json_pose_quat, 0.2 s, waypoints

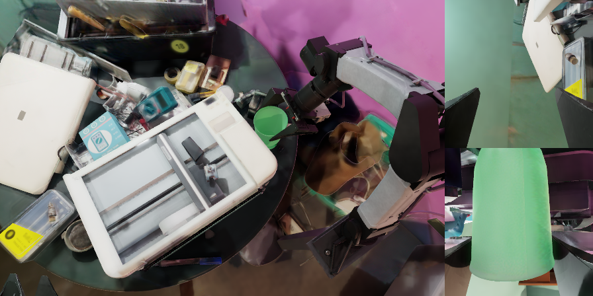R 336 -253 106, 7 63 -78, -98 18 6, 79. L 284 330 191, 80 -59 -12, -12 4 -99, 86. Camera 150 7 764, 28 -18 -94, -53 -85 1
{"right": {"position": [0.336, -0.253, 0.106], "rotation": [0.239, -0.596, 0.730, 0.235], "gripper": 0.079}, "left": {"position": [0.284, 0.330, 0.191], "rotation": [0.286, -0.352, 0.660, -0.599], "gripper": 0.086}}

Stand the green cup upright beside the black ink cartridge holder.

{"right": {"position": [0.335, -0.255, 0.102], "rotation": [0.230, -0.597, 0.733, 0.232], "gripper": 0.038}, "left": {"gripper": 0.087}}
